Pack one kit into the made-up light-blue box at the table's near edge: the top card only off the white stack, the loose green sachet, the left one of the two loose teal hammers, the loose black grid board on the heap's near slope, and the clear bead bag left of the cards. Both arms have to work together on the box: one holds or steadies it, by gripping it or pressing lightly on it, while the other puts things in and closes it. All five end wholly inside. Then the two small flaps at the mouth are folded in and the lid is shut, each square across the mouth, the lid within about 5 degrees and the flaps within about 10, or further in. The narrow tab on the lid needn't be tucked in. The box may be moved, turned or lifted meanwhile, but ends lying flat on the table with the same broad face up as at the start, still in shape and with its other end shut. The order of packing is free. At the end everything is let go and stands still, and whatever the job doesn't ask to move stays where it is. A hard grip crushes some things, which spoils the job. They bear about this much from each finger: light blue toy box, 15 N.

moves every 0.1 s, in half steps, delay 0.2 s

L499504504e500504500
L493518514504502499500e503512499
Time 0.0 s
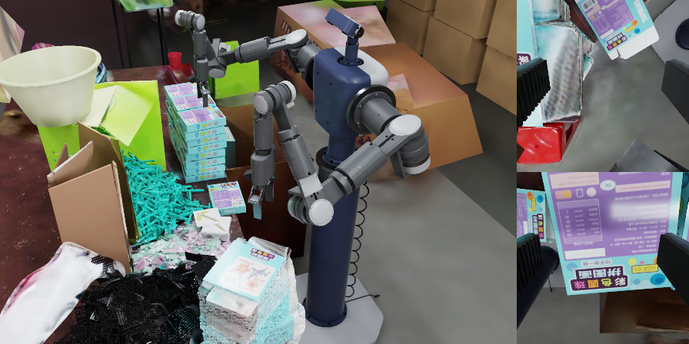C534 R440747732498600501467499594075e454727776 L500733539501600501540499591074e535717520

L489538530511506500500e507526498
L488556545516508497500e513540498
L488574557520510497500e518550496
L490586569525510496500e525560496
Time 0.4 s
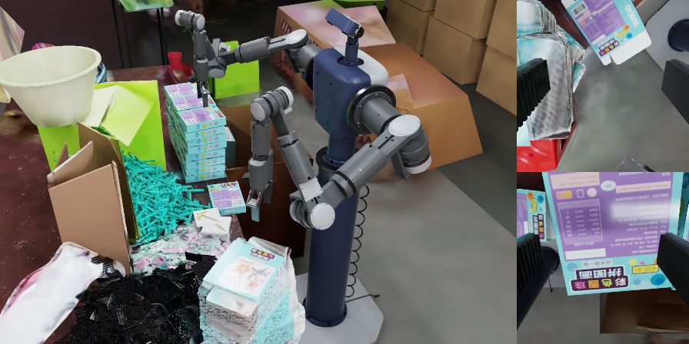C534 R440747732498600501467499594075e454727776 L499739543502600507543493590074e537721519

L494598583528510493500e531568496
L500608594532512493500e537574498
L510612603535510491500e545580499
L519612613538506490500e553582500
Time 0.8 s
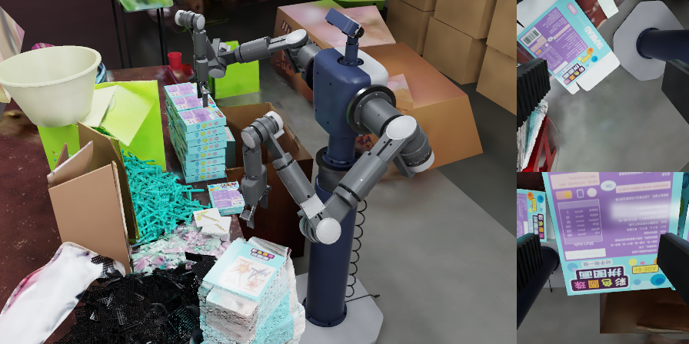C534 R440747732498600501467499594075e454727776 L496760563507595530551471581074e544736518

L527608620541504491500e561584501
L536604624544502490500e570582502
L545598624544498490500e575580504
L550590622542492490500e580576507
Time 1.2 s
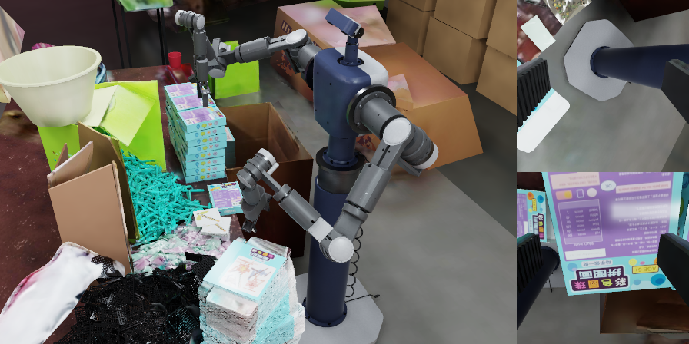C534 R440747732498600501467499594075e454727776 L499780586513583555552448568074e554750518

L553580619543490488500e584570509
L553572613541488487500e585562511
L552564604536482488500e587556512
L554556594533480486500e590548511
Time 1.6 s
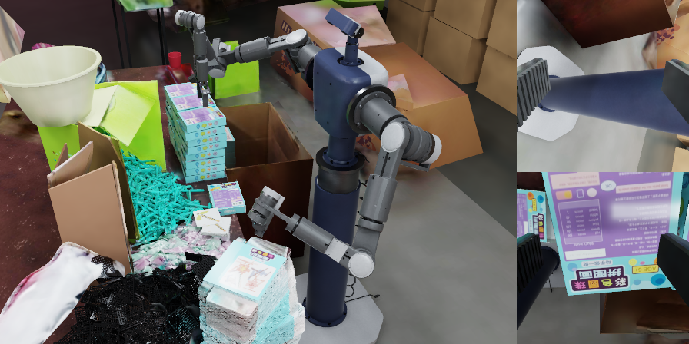C534 R440747732498600501467499594075e454727776 L508797613513559579545425549074e571765519

L551552582531480486500e587540512
L546548572526478486500e583532513
L544544562522476487500e579526511
L541540551517478487500e573520511
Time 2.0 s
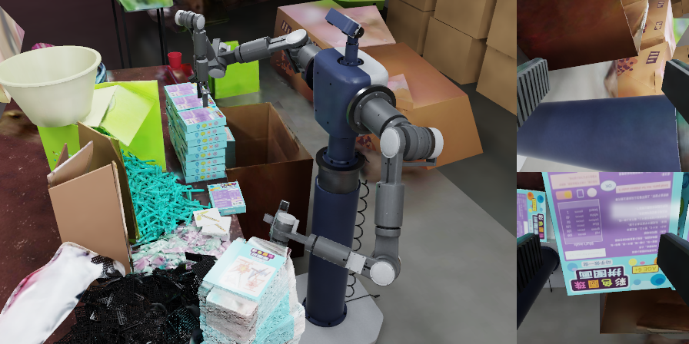C534 R440747732498600501467499594075e454727776 L518810634501535594529410533074e591775522

L536536541514482486500e562516512
L531530532512484490500e552510510
L525524526509486493500e542506507
L519518518505490493500e532504505
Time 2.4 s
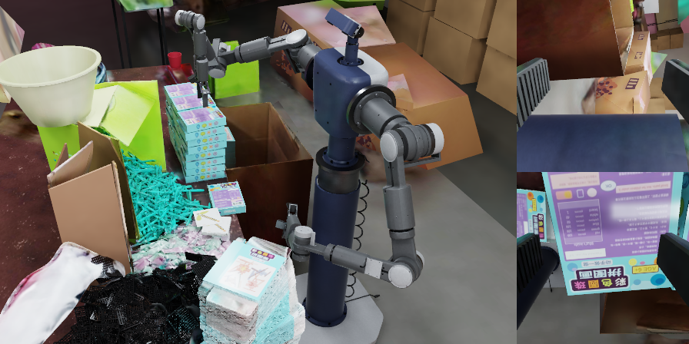C534 R440747732498600501467499594075e454727776 L524816642491525596518405526074e603778524

L511508510501494496500e518502504
L503502503e506500502
hold
L496496501
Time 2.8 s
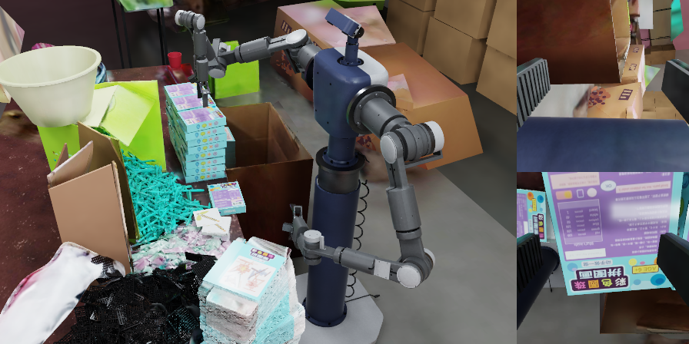C534 R440747732498600501467499594075e454727776 L528820645485523596512404525074e609779524

L496496501
L497496501
hold
L493496508504498501500e500508511
L473490528511490504500e509522535
L451480553520480509500e517538566
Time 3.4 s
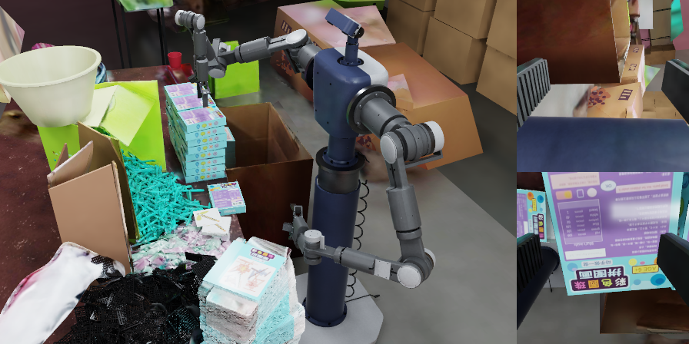C534 R440747732498600501467499594075e454727776 L528819645485522596512404524074e609780526

L431474567528470510500e528550595
L417476570531460509500e535554621
L406484566528452506500e542548643
L406500555526448499500e546538657
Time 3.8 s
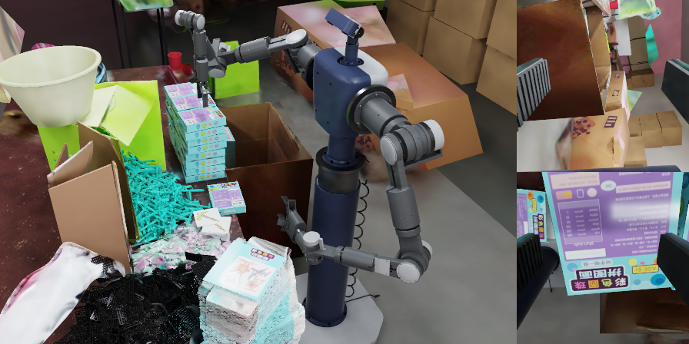C534 R440747732498600501467499594075e454727776 L516816656467506594517402512074e613787540

L412516543522446493500e544524660
L427532533516448485500e542510655
L443544528513454481500e536496643
L463548525509462482500e528488623
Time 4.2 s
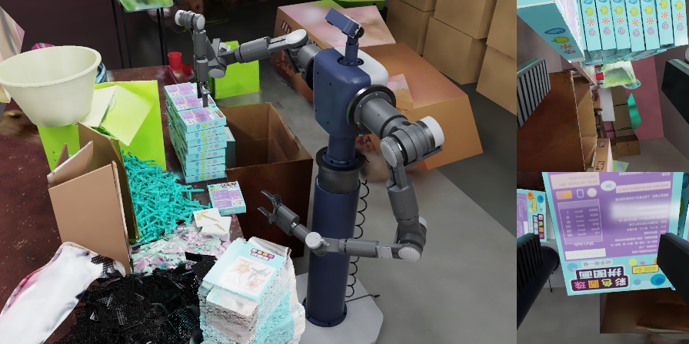C534 R440747732498600501467499594075e454727776 L496818666433493574514401503074e622794571

L479542518506472483500e520486592
L489524513505484487500e512490555
L495508507502494494500e505496521
hold
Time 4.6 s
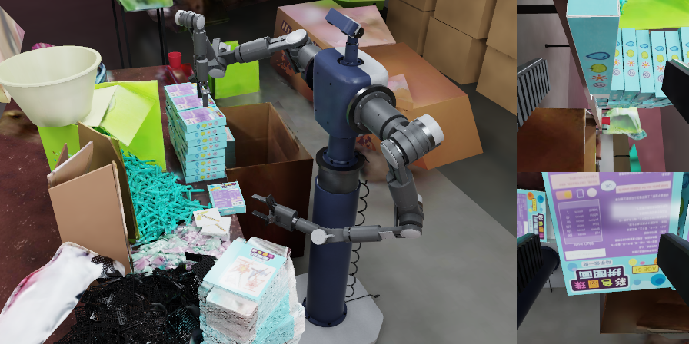C534 R440747732498600501467499594075e454727776 L489827670417499555501400501074e627793593

hold
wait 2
L491502507500500500495
L482502515500500500495
L479500518500500500495
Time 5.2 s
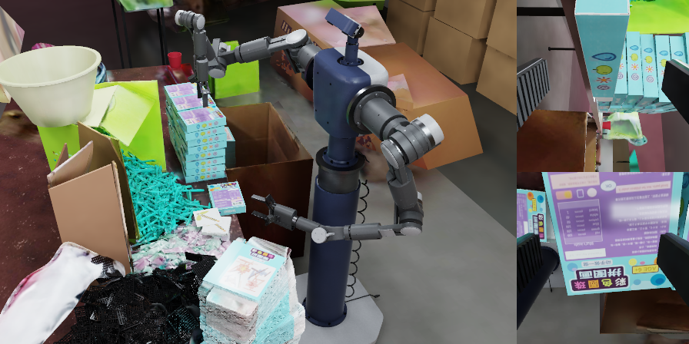C534 R440747732498600501467499594075e454727776 L489828671416501554499400500073e627793595

L477500517500500500495
L477500517500500500495
L479498516502500501495e473504499
L480498514502500501495e470506494
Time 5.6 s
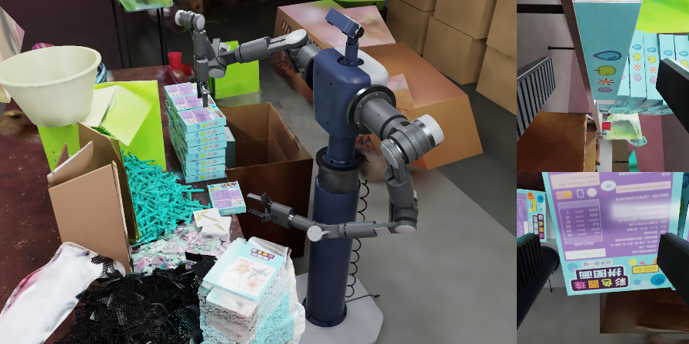C534 R440747732498600501467499594075e454727776 L485828675416501554499400500066e623793598

L476502513500500500495
L476500515499500502495
L476496515499500502495
L476498513500500500495
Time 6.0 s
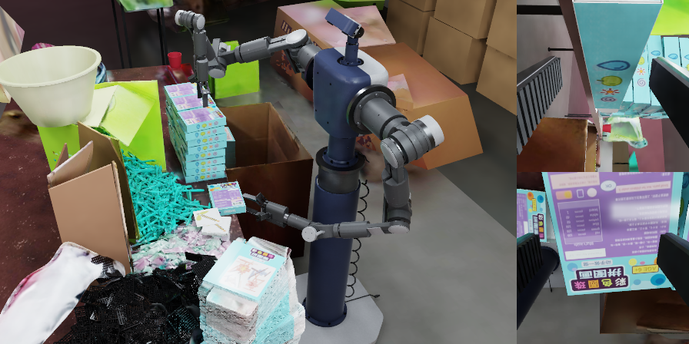C534 R440747732498600501467499594075e454727776 L480829677416500554499400500060e618793599

L487498508500500500495e483502494
L495498502500500500495e493502491
L500502500500500500495
L500500500500500500495
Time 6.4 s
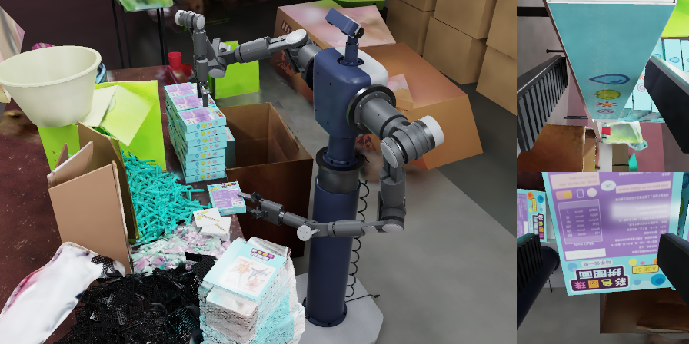C534 R440747732498600501467499594075e454727776 L476829679415500553500400500053e614793600

L500500500500500500495
L500500500500500500495
L500500500500500500495
L502500501500500500495
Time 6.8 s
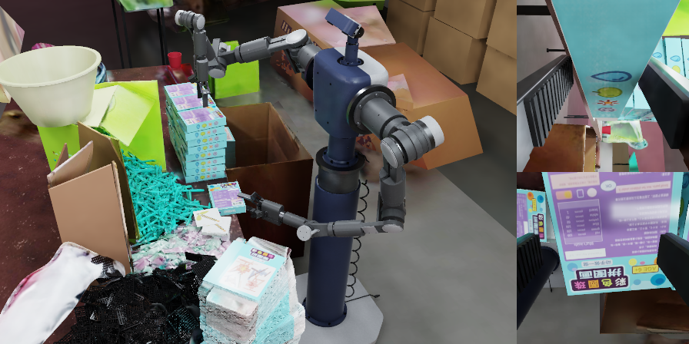C534 R440747732498600501467499594075e454727776 L476829679415500553500400500046e614794600

L500500500500500500495
L500500500500500500495
L500500500500500500495
L500500500500500500495
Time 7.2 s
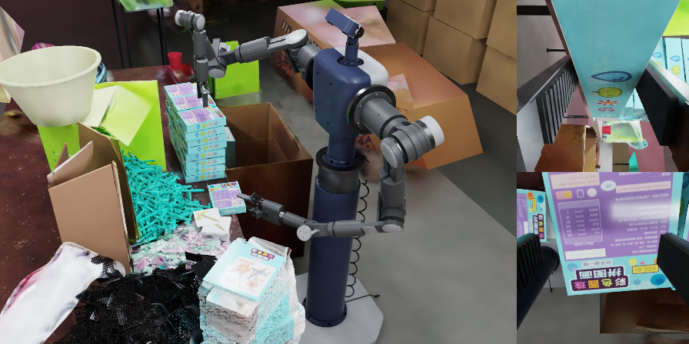C534 R440747732498600501467499594075e454727776 L476829679415500553500400500039e614794600

hold
hold
hold
hold
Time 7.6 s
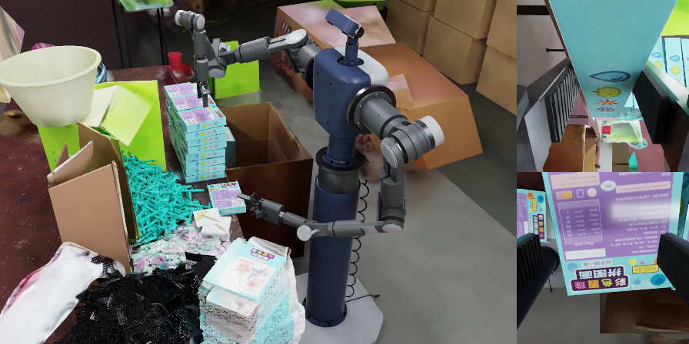C534 R440747732498600501467499594075e454727776 L476829679415500553500400500035e614794600

L500500500500500500495
L500500500500500500495
L500500500500500500495
L500500500500500500508
hold
L502494501
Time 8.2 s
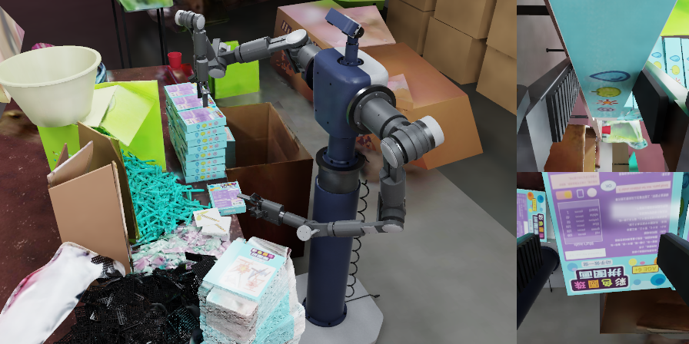C534 R440747732498600501467499594075e454727776 L476829679415500553500400500034e614794600

L502490501
L509492503
L515494505
L517496506e511502487
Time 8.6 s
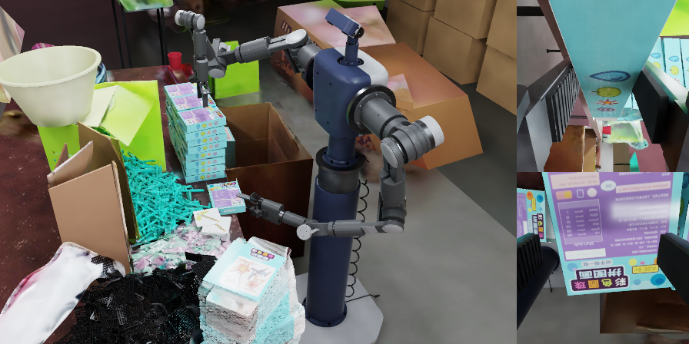C534 R440747732498600501467499594075e454727776 L477827679415500553500400500034e614794599

L515498505e507502486
L515500505
L509498503
L512490502
